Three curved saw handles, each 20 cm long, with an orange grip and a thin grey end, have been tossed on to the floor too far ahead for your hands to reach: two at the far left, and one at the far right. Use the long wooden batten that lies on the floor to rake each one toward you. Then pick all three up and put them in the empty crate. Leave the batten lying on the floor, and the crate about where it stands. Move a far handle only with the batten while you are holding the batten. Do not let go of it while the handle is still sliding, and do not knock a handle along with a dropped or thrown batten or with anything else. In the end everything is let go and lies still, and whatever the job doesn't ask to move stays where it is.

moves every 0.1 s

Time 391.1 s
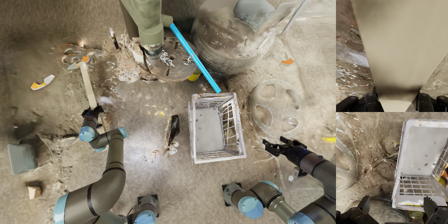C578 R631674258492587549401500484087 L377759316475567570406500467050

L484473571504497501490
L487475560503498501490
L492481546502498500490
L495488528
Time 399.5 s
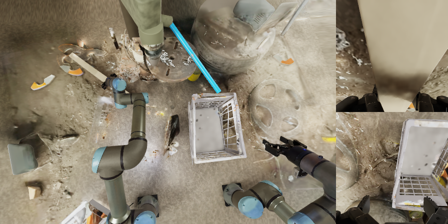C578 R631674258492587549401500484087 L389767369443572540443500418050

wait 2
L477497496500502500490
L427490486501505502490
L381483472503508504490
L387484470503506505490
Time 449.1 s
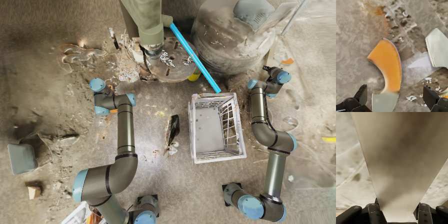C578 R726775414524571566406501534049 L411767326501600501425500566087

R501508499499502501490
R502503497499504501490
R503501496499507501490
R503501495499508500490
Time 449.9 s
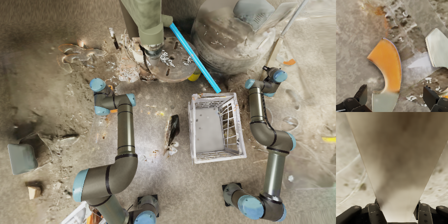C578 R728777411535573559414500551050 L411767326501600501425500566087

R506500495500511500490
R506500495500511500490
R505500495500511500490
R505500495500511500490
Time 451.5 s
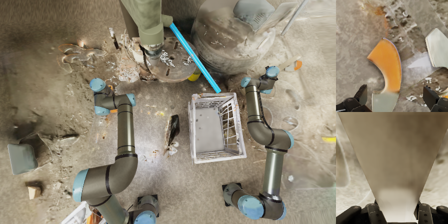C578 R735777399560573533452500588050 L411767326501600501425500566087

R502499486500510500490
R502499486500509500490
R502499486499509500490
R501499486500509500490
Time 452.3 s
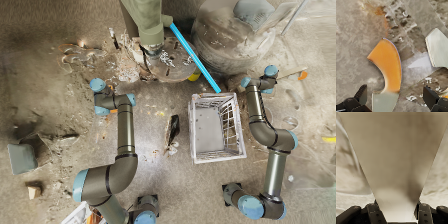C578 R737777389566573518473500596050 L411767326501600501425500566087

R500500484500509499490
R500499484500509499490
R499499484499509500490
R499499484500508500490
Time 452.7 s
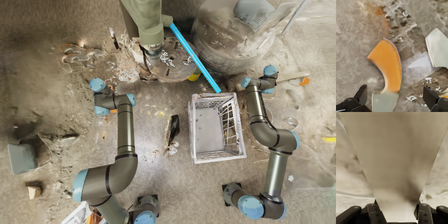C578 R737777383568573511484500599050 L411767326501600501425500566087

R499499484500508500490
R499500484500508500490
R498500484500509500490
R498499484500509500490
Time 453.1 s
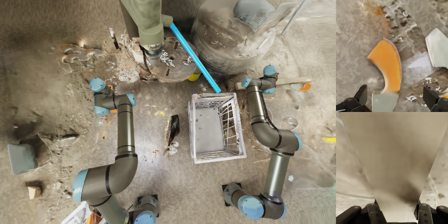C578 R737777378568573504494500600050 L411767326501600501425500566087

R498499483500509500490
R498499484500508500490
R498499483500508500490
R497499484499508500490
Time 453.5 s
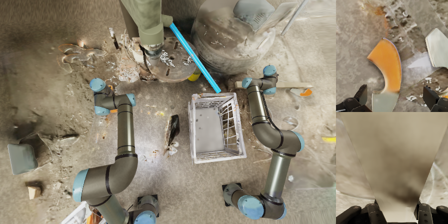C578 R736777372568573497505500600050 L411767326501600501425500566087

R497499484499508500490
R497499484500508500490
R497499484500508500490
R497499483500508500490
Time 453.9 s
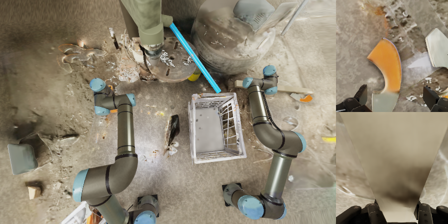C578 R735777366567573490515501599050 L411767326501600501425500566087

R497499484500508499490
R497499483500508499490
R497499484500508500490
R497499484500507500490
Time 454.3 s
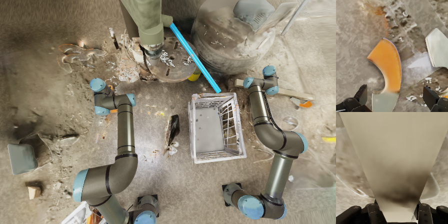C578 R734777361566573483525500597050 L411767326501600501425500566087

R498499490500505500490
R499499489500504500490
R499499490500504500490
R499500488500505500490
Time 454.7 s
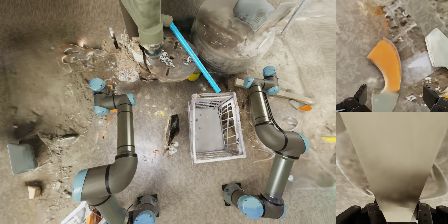C578 R733777357565573479530500595050 L411767326501600501425500566087

R500499490500505500490
R500499490500504500490
R499498491500504500490
R500498493
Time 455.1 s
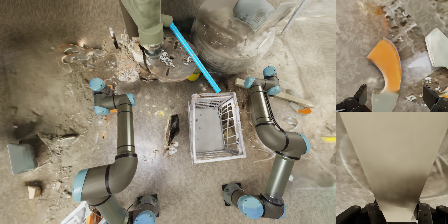C578 R733777354564573476535500594050 L411767326501600501425500566087

R500499494
R500499494500502500490
R500498493
R501498497500500500490
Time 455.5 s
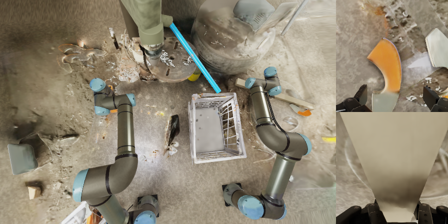C578 R733777352563573475537500593050 L411767326501600501425500566087

R502499501500497500490
R502498504500496500490
R502499503500496499490
R501499503500496499490
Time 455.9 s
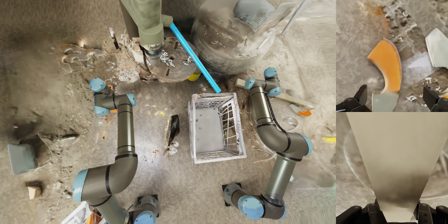C578 R734777353564573478533500595050 L411767326501600501425500566087

R501499503500496499490
R501499503499497500490
R500500500500500500490
R500500500
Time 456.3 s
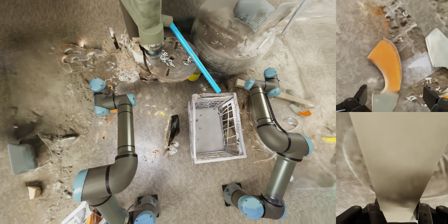C578 R734777354565573479530500595049 L411767326501600501425500566087

R500501498
hold
hold
hold
R500500499499500500538
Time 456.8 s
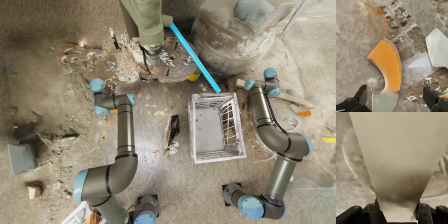C578 R734777353565573479531500595049 L411767326501600501425500566087

R500500499499500500538
R500500500500500500538
R500501500500500500530
R500501500500500500518
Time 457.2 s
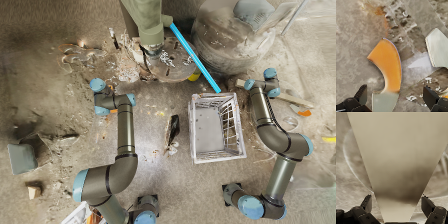C578 R734777353565573479531500595084 L411767326501600501425500566087

R500499500500500500505
hold
hold
hold
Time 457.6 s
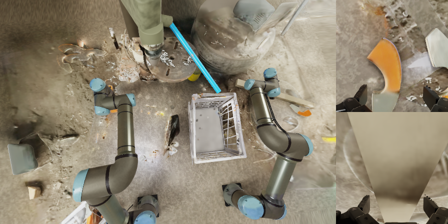C578 R734777353565573479531500595087 L411767326501600501425500566087

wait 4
R500494500
R500488500
R500483500
R500483500
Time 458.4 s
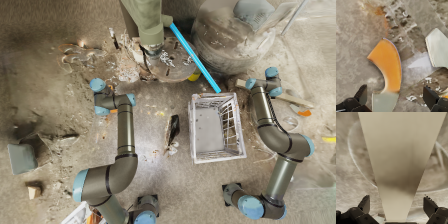C578 R734773353565573479531500595087 L411767326501600501425500566087

R500483500
R500483500
R500483501
R500485501
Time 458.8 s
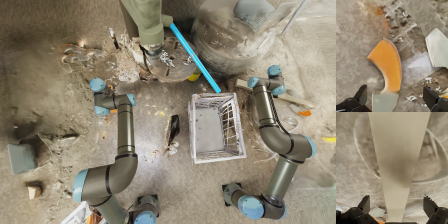C578 R734767353565573479531500595087 L411767326501600501425500566087

R500491501
R500496500
hold
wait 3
R508502494500501503500
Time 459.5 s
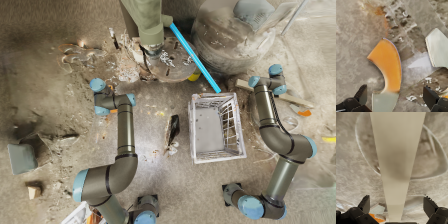C578 R734765353565573479531500595087 L411767326501600501425500566087

R529506479501505511500
R554510461503508521500
R570509449506510528500
R571504447510509529500
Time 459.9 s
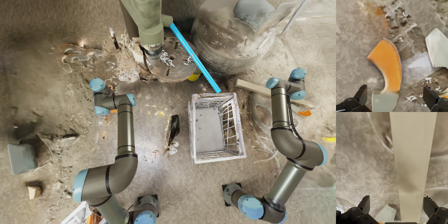C578 R753768339541588477539505592087 L411767326501600501425500566087

R560498454511507525500
R541496468509504516500
R518497486504502507500
R505499497
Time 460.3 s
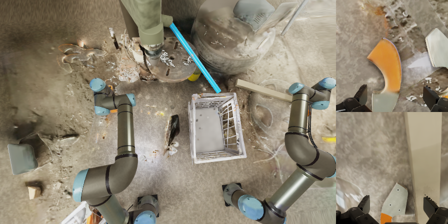C578 R767767329523596484544505590087 L411767326501600501425500566087

hold
R499503500
R499502500
R499502500
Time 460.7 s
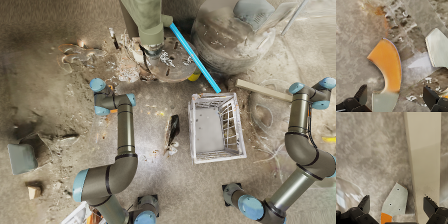C578 R767767329523596484544505590087 L411767326501600501425500566087

hold
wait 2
R510501491503500504500
R533501469509502514500
R554497450515504521500
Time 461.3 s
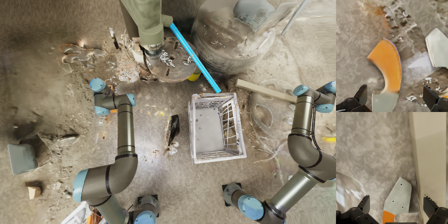C578 R774768323513599490544504590087 L411767326501600501425500566087

R551491453515505519500
R527496475509502509500
R507499493503501503500
hold
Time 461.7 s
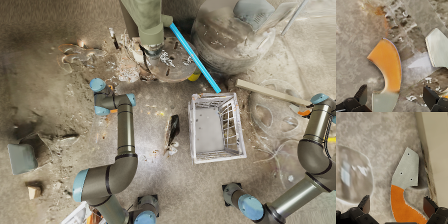C578 R783767314500600500547500588087 L411767326501600501425500566087

R501496500
hold
hold
hold
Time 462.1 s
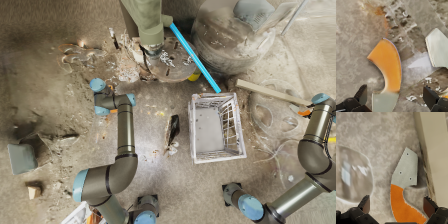C578 R783766314500600500547500588087 L411767326501600501425500566087

hold
R500506501500500500475
R499512502500500500475
R499517503500501500476
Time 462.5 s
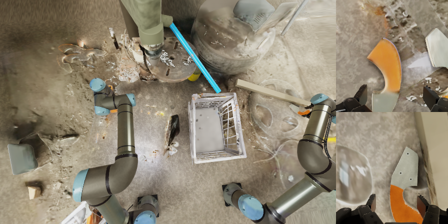C578 R784769314500600500547500588066 L411767326501600501425500566087

R498517503500501500492
R499516503
R499516501
R499516501
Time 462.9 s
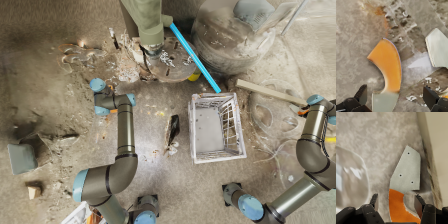C578 R783775314500600500548500588062 L411767326501600501425500566087

R499515500
R499511501
R499508501
R499504501500500500460
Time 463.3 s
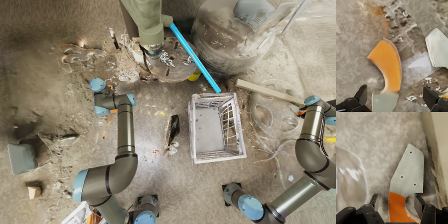C578 R783778314500600500548500588061 L411767326501600501425500566087

R499501501500500500460
R499499501500500500460
R499499501500500500460
R499499501500500500469
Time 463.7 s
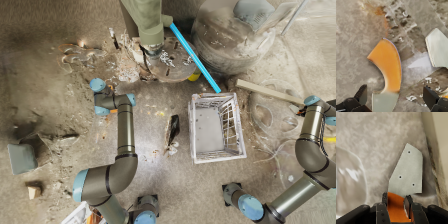C578 R783778314500600500548500588031 L411767326501600501425500566087

R500499501500500500469
R500499500500500500469
hold
R499495500
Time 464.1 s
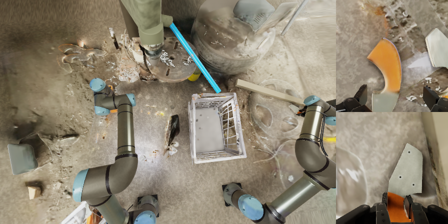C578 R783778314500600500548500588031 L411767326501600501425500566087

R500487501
R500482500
R501481500
R501481500
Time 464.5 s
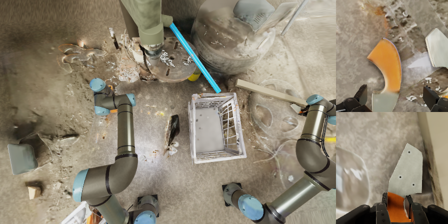C578 R783773315499600500548501588031 L411767326501600501425500566087

R501481500
R501487500
R501494500
R501498500
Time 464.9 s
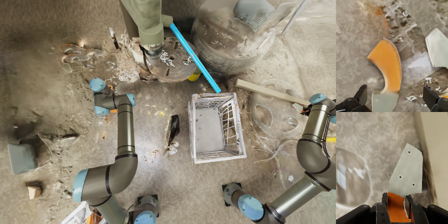C578 R783770315500600500548500588031 L411767326501600501425500566087

hold
hold
R495495503500499499490
R479485514499496498490
R454470529499492496490
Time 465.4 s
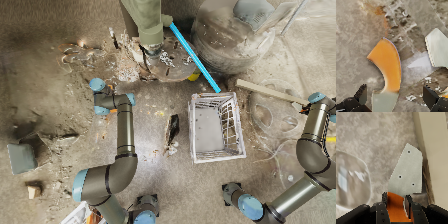C578 R781768316501600500547500588031 L411767326501600501425500566087

R426455543498487495490
R402443549498484493490
R380432550498480492490
R361425543498478490490
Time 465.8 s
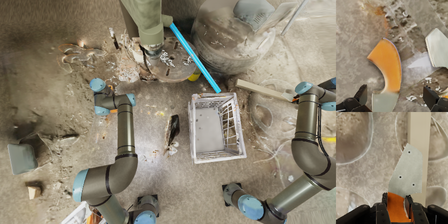C578 R742746334510599498525499597031 L411767326501600501425500566087

R406450525499485494490
R398448516500484493490
R379442506500480491490
R391448505500482492490
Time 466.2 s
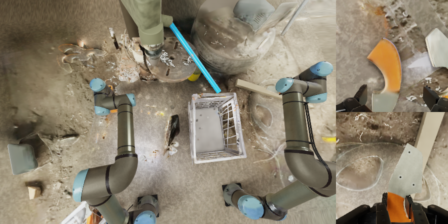C578 R699725340520598501502498600031 L411767326501600501425500566087

R394449492501481492490
R383447478502478491490
R394454479502481492490
R406457469503482492490
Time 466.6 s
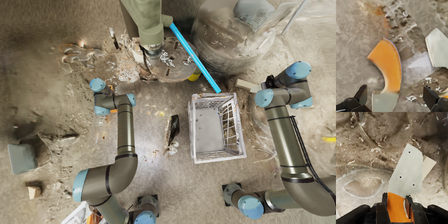C578 R662708334529595509478497598031 L411767326501600501425500566087

R402458456504479492490
R412463460504481493490
R427469455505482493490
R429472448506481493490
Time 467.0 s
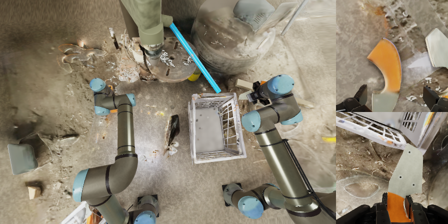C578 R632695318534592522455495589031 L411767326501600501425500566087

R411465427507473491490
R432474431507476493490
R447482437507479494490
R460488446507482495490
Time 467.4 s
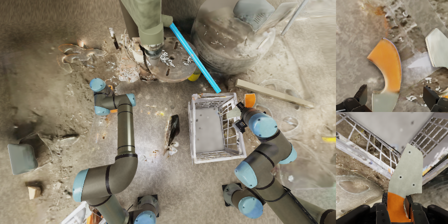C578 R607686293532586540430493571031 L411767326501600501425500566087

R471492458506485496490
R481496470505489497490
R490498482503493499490
R496499492501497499490
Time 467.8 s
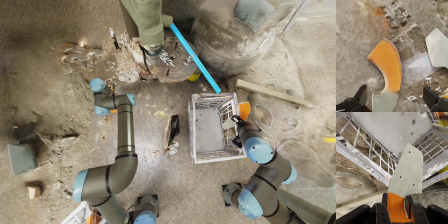C578 R600684283529582549421491561031 L411767326501600501425500566087

hold
hold
hold
hold
R497507503500502502490
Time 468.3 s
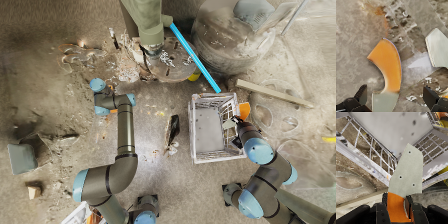C578 R600685282529582549421492561031 L411767326501600501425500566087

R489526508498507506490
R479554515495515511490
R471582521491523516490
R469604523489529519490
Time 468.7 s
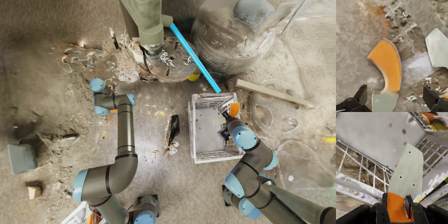C578 R592705288525589537437486576031 L411767326501600501425500566087

R471618522488533521490
R476625518487536521490
R483624513487537520490
R489616507487536518490
